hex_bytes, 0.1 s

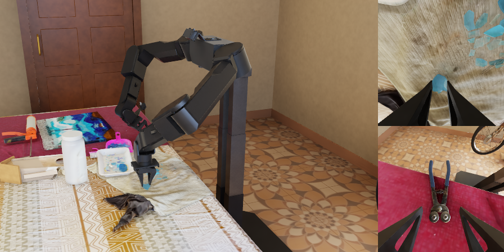R -243 764 2054, 55 71 43, 62 0 -79, 74. L -175 785 1477, 0 100 0, 93 0 36, 28. Base. Camera 805, 0 34 94, 100 0 0

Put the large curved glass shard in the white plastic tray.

8008008008008008003F47FB81E81E7E97E27FABFA800800800
